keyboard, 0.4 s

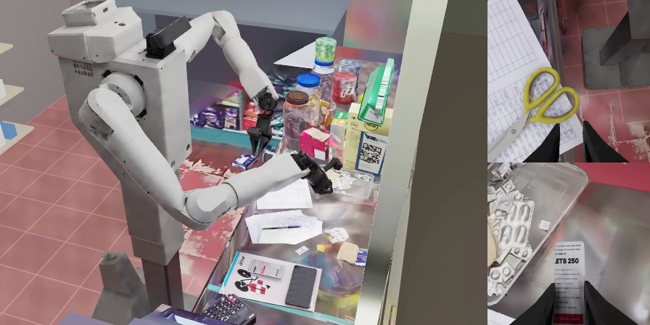R 319 1208 1588, 58 76 29, 29 13 -95, 24. L 53 1180 1790, -21 87 -45, -90 1 44, 19. Base. Head 0 59. Camera 1284, 0 56 83, 100 0 0

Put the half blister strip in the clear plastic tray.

R> d29 f7 w48 q4 x4
